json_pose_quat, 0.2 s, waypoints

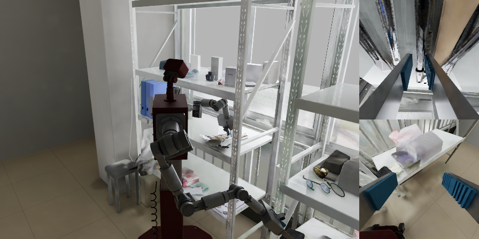R 516 -390 -106, 74 -3 -67, -3 -100 2, 74. L 421 447 30, 25 25 -93, -72 69 -1, 20. Base. Head 50 46. Camera -21 -1387 825, 3 94 -34, 100 -4 0
{"right": {"position": [0.516, -0.390, -0.106], "rotation": [0.013, 0.915, -0.008, 0.403], "gripper": 0.074}, "left": {"position": [0.421, 0.447, 0.030], "rotation": [0.169, -0.388, 0.903, 0.068], "gripper": 0.020}, "base": [0.000, 0.000, 0.000], "head": [0.867, 0.798]}

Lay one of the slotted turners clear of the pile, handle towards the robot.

{"right": {"position": [0.517, -0.390, -0.106], "rotation": [0.014, 0.916, -0.009, 0.402]}, "left": {"position": [0.420, 0.447, 0.029], "rotation": [0.170, -0.388, 0.903, 0.068], "gripper": 0.019}, "head": [0.864, 0.798]}
